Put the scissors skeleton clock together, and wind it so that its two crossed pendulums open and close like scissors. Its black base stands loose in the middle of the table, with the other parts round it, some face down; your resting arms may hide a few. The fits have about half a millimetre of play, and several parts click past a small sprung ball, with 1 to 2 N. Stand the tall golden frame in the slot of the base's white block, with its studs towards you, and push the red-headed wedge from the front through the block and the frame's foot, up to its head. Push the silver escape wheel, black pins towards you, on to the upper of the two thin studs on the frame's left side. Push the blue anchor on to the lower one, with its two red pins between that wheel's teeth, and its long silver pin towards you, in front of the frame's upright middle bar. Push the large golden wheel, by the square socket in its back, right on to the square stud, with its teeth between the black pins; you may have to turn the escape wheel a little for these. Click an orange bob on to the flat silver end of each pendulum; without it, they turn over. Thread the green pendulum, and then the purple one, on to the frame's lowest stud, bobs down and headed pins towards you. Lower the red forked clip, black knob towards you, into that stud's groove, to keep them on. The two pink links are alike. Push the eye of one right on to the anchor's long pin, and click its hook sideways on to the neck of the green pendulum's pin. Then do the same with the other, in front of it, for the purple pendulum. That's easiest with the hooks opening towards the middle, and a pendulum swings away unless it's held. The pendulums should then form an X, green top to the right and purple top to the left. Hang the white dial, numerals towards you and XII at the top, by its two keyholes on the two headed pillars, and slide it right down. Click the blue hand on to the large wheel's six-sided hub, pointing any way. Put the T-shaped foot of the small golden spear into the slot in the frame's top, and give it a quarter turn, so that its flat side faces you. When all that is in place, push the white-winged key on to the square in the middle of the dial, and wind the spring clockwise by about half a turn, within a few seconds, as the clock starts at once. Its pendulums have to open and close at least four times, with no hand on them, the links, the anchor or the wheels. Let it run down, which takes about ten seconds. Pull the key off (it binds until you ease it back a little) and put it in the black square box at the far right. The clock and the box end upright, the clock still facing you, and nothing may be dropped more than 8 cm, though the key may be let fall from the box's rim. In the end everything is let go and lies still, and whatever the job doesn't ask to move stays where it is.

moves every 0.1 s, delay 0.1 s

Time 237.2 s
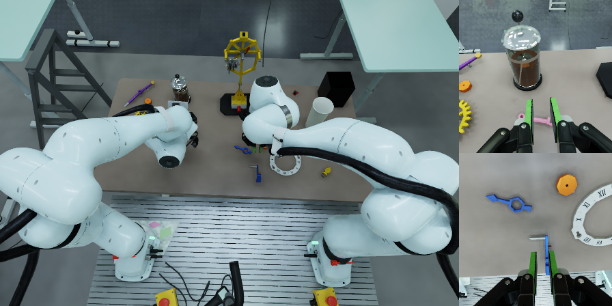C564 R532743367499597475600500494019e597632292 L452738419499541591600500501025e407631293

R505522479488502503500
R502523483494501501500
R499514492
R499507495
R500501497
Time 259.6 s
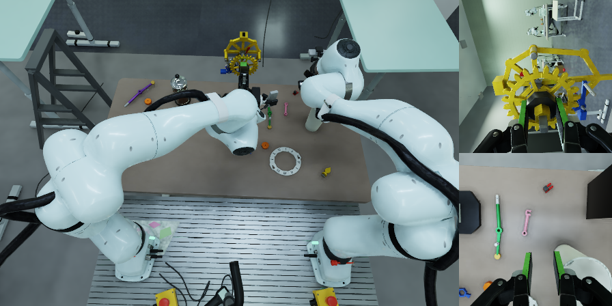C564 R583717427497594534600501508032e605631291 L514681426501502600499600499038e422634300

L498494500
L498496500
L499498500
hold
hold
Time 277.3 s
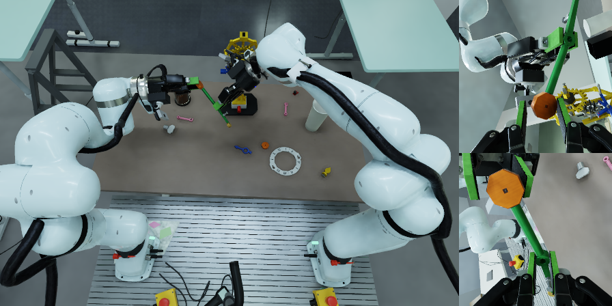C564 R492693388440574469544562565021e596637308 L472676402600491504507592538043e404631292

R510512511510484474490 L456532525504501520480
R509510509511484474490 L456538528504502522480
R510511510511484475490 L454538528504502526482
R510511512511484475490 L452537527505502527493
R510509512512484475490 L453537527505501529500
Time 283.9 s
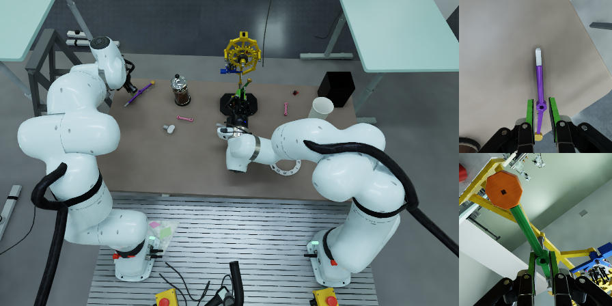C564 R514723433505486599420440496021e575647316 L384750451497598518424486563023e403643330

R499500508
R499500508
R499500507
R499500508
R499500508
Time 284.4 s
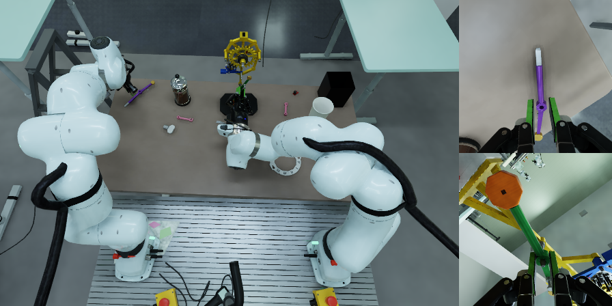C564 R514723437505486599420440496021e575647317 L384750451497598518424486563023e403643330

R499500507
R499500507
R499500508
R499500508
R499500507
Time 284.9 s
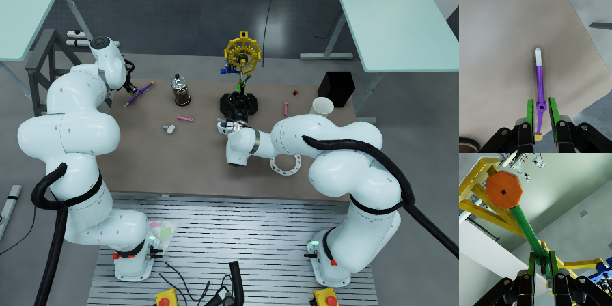C564 R514723440505486599420440496021e575648319 L384750451497598518424486563023e403643330

R499500504
R499501502
R499501502
R499501502
R499501502
R500501502
R500501502
R500501502
R500500500
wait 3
R500500500500500500514
R500500500500500500512
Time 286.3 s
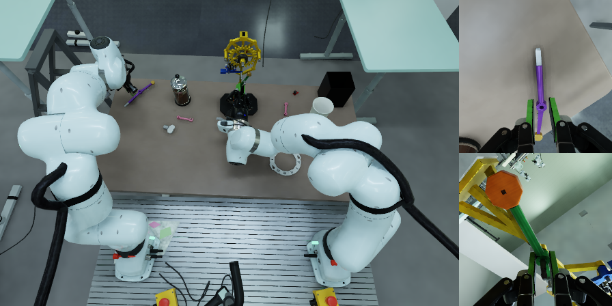C564 R514723441505486599420440496021e574649319 L384750451497598518424486563023e403643330

R500500500500500500512
R500500499500500500505
R500501492
R500501486
R502502473
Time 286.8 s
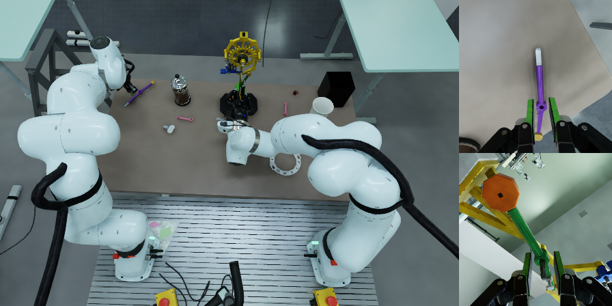C564 R514724439505486599420441495033e575647317 L384750451497598518424486563023e403643330

R504501465499501501500
R510506461488503503500
R515509463478505506500
R520510469471506507500
R523512473470506507500
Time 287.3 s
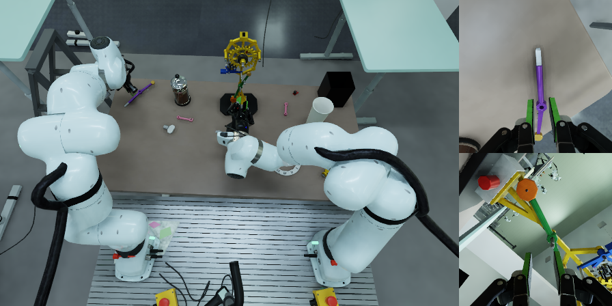C564 R518727421511512599425436516033e582640307 L384750451497598518424486563023e403643330

R522517475468506508512
R521514476468506508512
R521513477468507508509
R521514476468507508500
R519514475468506508500
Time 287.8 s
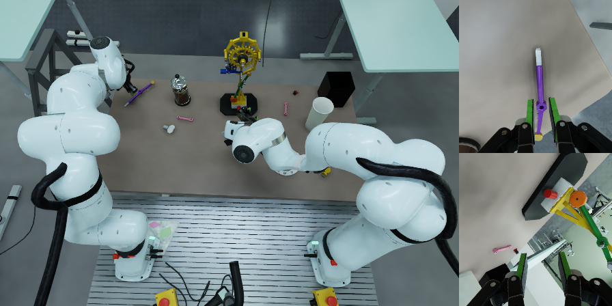C564 R528736409515565574440446559045e595633297 L384750451497598518424486563023e403643330

R519513475468506508500
R520514474468506508500
R519515472467505508500
R521514470468505508500
R520513470470505508500
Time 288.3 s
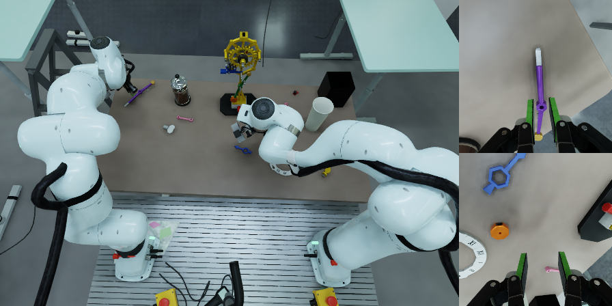C564 R539743396508596527454479587045e600632293 L384750451497598518424486563023e403643330

R516512476476504506500
R512512481482503505500
R506517490490502503500
R502520495496501502500
R500513499
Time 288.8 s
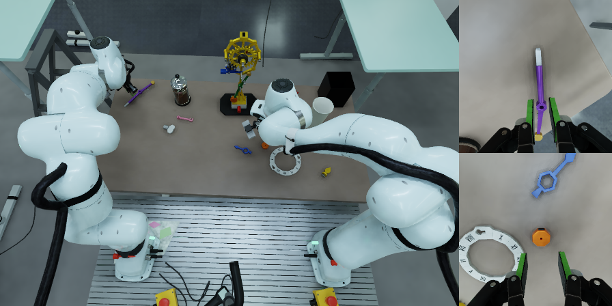C564 R544751388501600500460500592045e601632295 L384750451497598518424486563023e403643330

R499505499
R499497499
R500499498
R500499498
R500500498
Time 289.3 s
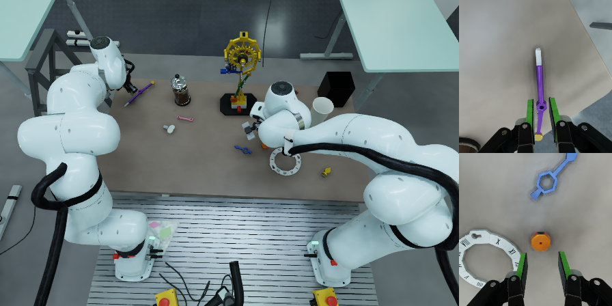C564 R544752388500600500460500592045e600632296 L384750451497598518424486563023e403643330

hold
hold
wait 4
R500512500500502500500 L500512503501500501500
R500523500500505500500 L499523505
R500529501500504500500 L499529506
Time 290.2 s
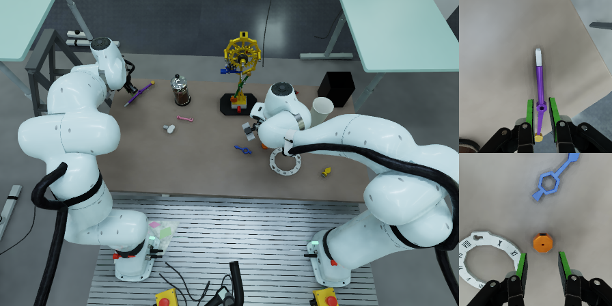C564 R544756387500600500463500593045e600633297 L384754452496598518424485563023e403644331

R499524502 L499524506
R500514502 L500512505
R500510502 L499508504
R500506501 L500506503
R499505501 L500505502
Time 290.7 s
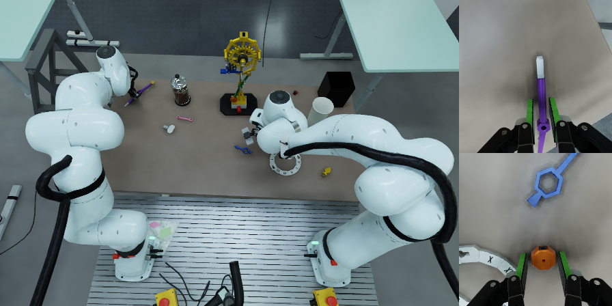C564 R544764387500600500464500593045e597634302 L384761453496598518424485563023e403646335

R499503501500500500460 L500503502501500500476
R499503501500500500460 L500501502501500500476
R499501501500500500460 L500501501500500500479
R499501501500500500468 L500501500500500500489
R500501501500500500468 L500501500500500500490
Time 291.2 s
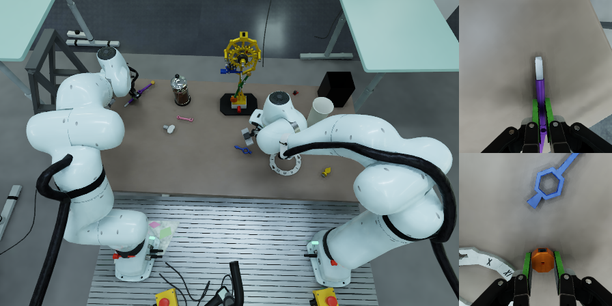C564 R544764387500600500464500593032e597634302 L384762454496598519424485563010e403647335

R500501501500500500468 L500501501500500500490
hold
R500494501 L500493500
R500487500 L500485500
R500476499 L502473499
R499469497499500501490 L503466497499501499490
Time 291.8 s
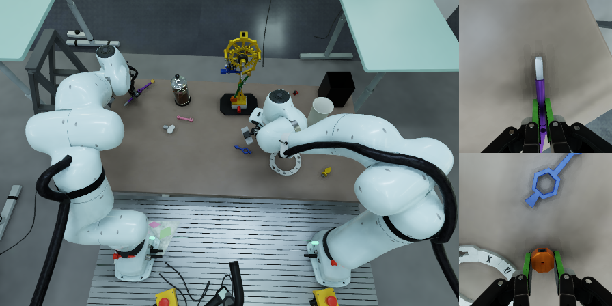C564 R544760388500600500464500593032e598634301 L384757454497598520424485563010e403645333

R490466497496503505490 L513463490500502494490
R481467496494506509490 L521462485501502489490
R465464496490509515490 L535460477502503481490
R456462494488512520490 L542459472502504478490
R452462494486513523490 L547457470502506474490
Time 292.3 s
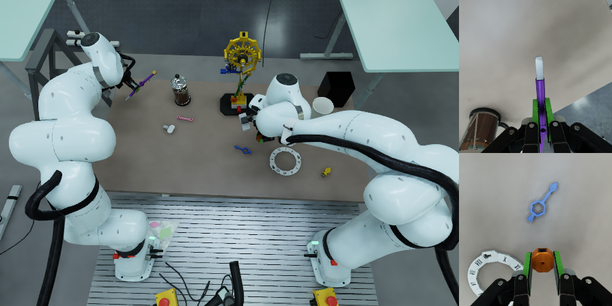C564 R530742386478597489477505597032e600632297 L398737446521596520425503566010e403638320

R455466495486513523490 L546457470502506473490
R457468495486513523490 L546457471503506471490
R457467496486513523490 L546458471503505471490
R459467495486513523490 L547457470503505470490
R458468496486513524490 L545456471503506469490
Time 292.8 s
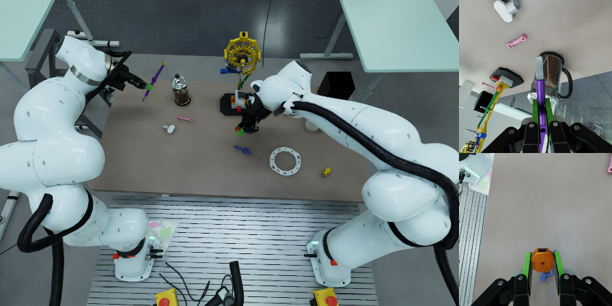C564 R507724385437575479496524597032e600633298 L423715430567572518442536574010e402633306

R458468496486513524490 L544456471503506469490
R457467495487513523490 L544457471503506469490
R454465494487514523490 L545457470503505470490
R452463495487514523490 L544457470503505471490
R456466495489512520490 L544457470502505474490
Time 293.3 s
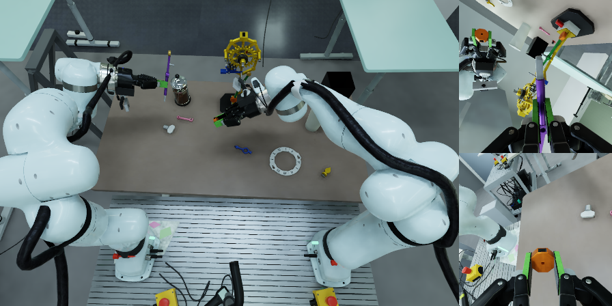C564 R484706383408535486505547588032e598633298 L446692415597524511477556580010e402632297

R459468496490511517490 L545457471502505475490
R468473499493508513490 L540460474502504479490
R476478501496505509490 L536465476501503483490
R488482507498502504490 L526474482501501489490
R493482509 L519482487500501493490
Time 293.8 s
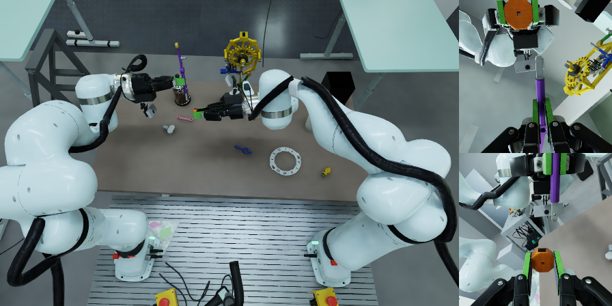C564 R469693384401514495504558582032e596634299 L466673402599489504503557582010e403631291

R497489506 L508493494
R499497502 L502497498
R500501499
hold
R501498498
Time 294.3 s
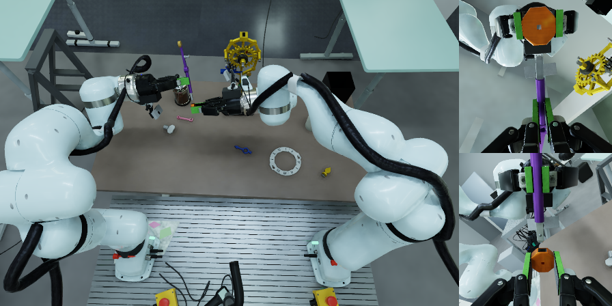C564 R468691386401515495505558582032e595634299 L467671401599486504505558582010e403631288

R501499498
hold
hold
hold
hold
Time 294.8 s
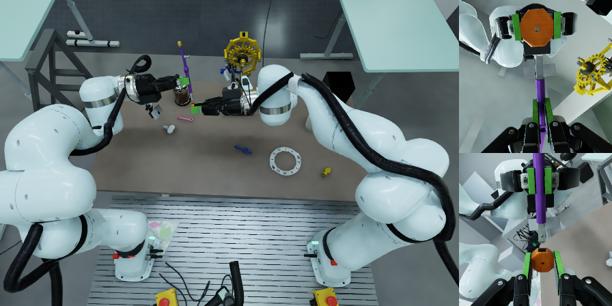C564 R469690386401515495504557582032e595634299 L467671401599487504505558582010e403631288

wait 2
R500499501
R500498502501501500490
R499495504
R499493506
R498493506
R498494507
R497494507
R497492508
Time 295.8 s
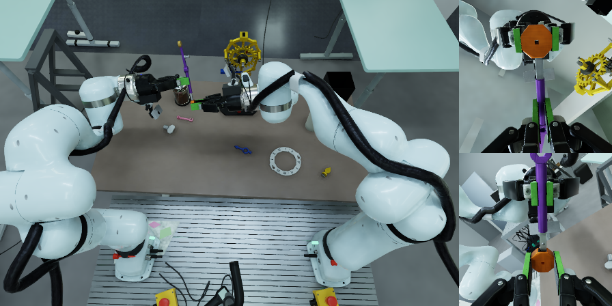C564 R468687388401515495505557582032e595634299 L467671400599486504505558582010e403631288

R498491508
R498493507
R498491509
R498491508
R498492508
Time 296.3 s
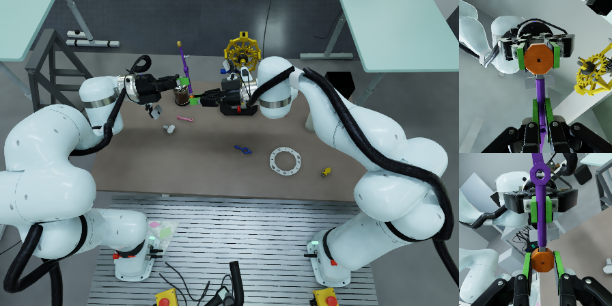C564 R468683390401515496505557582032e595634300 L467671400599486504505558581010e403631288

R498491508
R498493506
R498493506
R499497503 L501502498
R500500501 L501502498
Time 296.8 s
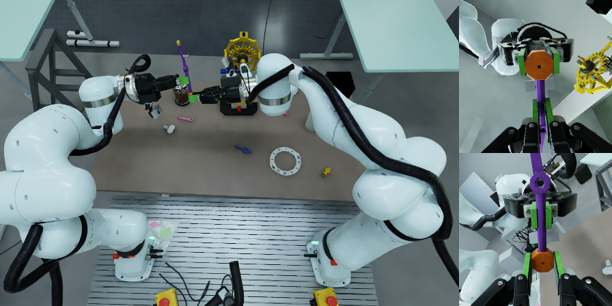C564 R467682391401516495505557582032e595634301 L467671401599486504504557582010e403631288

L501502498
hold
R500497502
R500497502
R500498502
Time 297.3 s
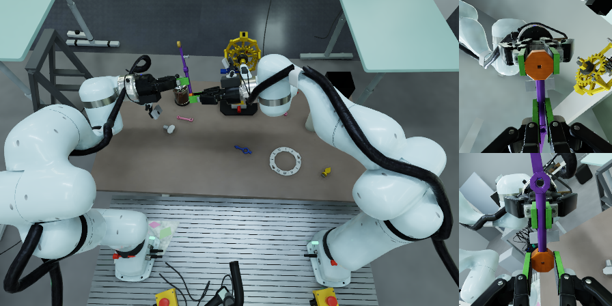C564 R467683391401515495505557582032e595634301 L467671401599487504505557582010e403631288

R500498502
R500498502
R500499502
R500500501500500500514
R501501500500500500512
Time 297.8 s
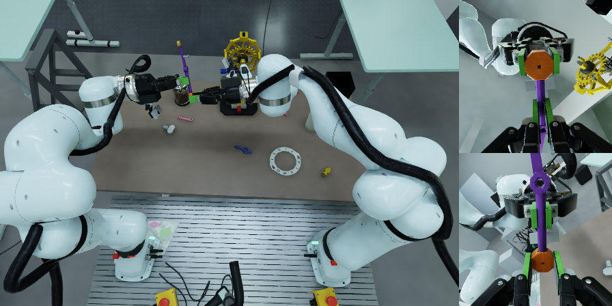C564 R467683391401515496505557582032e595634301 L467671401599487504505558582010e403631288

R501501500500500500512
R500503498500499500505
R505503496 L499497502
R512502497 L500498501
R520497501500499498500
